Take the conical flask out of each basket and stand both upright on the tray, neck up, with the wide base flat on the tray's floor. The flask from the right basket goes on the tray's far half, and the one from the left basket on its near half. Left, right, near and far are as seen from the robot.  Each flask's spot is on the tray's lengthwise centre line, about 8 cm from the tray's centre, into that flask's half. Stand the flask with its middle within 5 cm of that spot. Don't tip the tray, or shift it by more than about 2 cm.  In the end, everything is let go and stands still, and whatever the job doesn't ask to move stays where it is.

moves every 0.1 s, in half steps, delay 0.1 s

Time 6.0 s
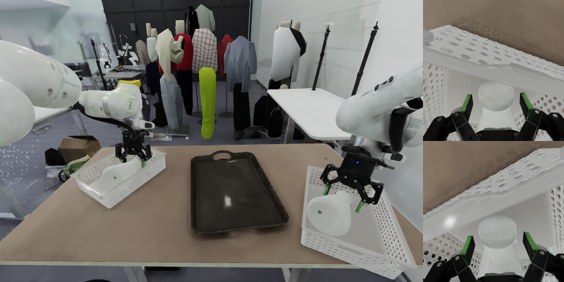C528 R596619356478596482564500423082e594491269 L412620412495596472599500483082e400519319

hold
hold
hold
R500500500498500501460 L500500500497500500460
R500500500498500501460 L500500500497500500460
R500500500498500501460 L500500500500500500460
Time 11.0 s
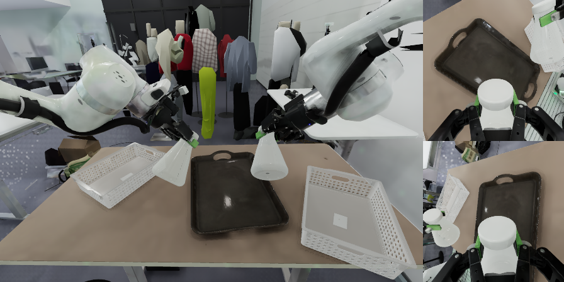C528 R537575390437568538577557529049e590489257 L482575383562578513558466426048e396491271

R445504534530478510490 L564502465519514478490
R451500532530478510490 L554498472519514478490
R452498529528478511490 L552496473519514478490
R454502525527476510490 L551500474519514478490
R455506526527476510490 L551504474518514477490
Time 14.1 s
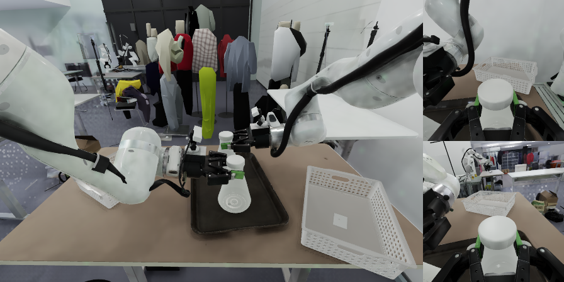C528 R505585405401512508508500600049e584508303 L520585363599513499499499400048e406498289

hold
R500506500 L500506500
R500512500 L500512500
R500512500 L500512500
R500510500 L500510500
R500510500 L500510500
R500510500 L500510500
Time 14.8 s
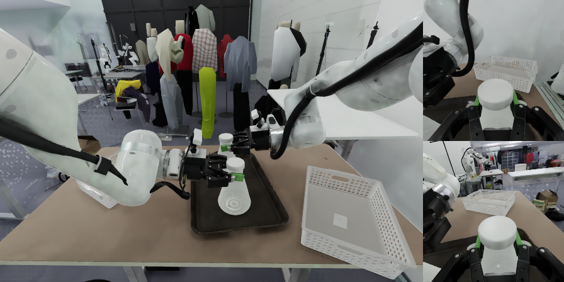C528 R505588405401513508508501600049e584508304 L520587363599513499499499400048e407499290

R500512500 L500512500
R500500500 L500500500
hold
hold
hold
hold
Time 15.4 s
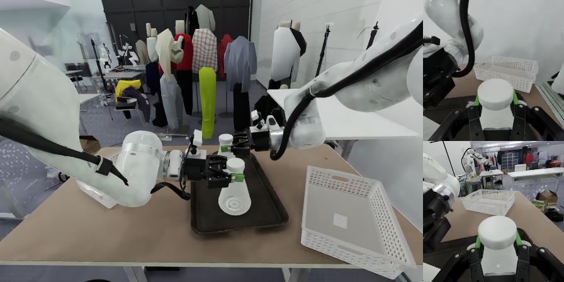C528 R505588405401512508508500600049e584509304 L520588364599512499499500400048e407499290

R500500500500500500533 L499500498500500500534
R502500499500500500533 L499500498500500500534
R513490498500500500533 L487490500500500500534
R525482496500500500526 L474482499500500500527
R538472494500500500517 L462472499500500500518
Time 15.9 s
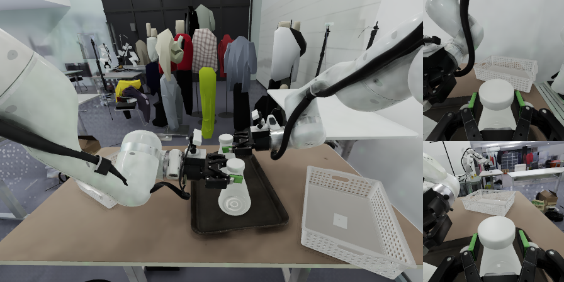C528 R506587406401512508508500600070e584508304 L519587364599512499499500400068e406498289

R542472493500500500507 L458472497499500498510
R538474494 L460474497
R535474494 L462476499
R531478494 L467478500
R530480493 L470478500
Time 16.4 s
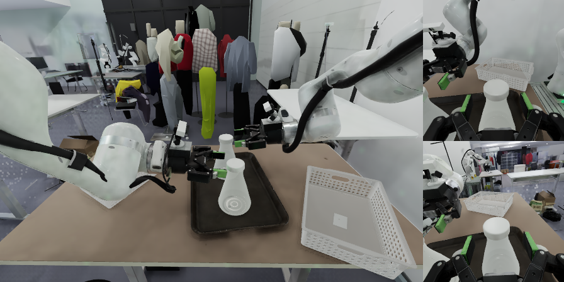C528 R515580405401513509509500600082e588505300 L509580364599512499500499400082e401495283

R525482494 L476482498
R522484493 L476484498
R519486496 L480486497
R516488495 L482488499
R512492496 L489492498
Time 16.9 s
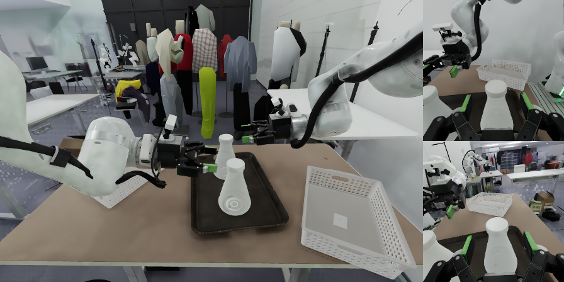C528 R521576404401513509509500600082e590503297 L503576364599512499499499400082e398493279

R509494496 L490494500
R505498496 L494496499
R503498498 L497498500
hold
hold
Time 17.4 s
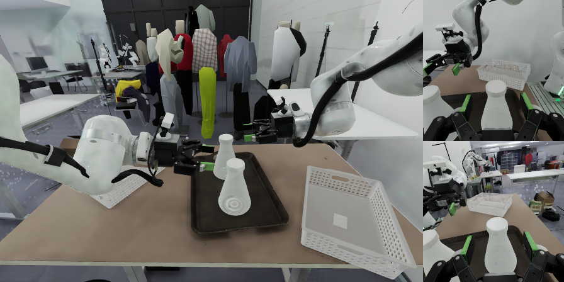C528 R523575404401513509509500600082e590502297 L502575364599512499499499400082e398493278

hold
hold
hold
hold
hold
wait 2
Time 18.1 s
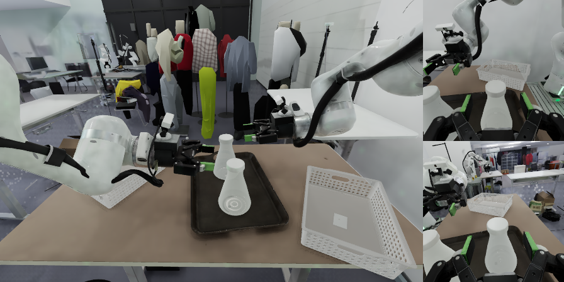C528 R523575404401512508509500600082e590502297 L502575364599512499499499400082e398493278

hold
hold
hold
hold
hold
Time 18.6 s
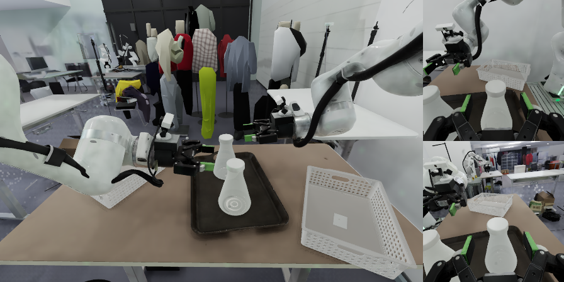C528 R523575404401512508509500600082e590502297 L502575364599512499499499400082e398493278

done
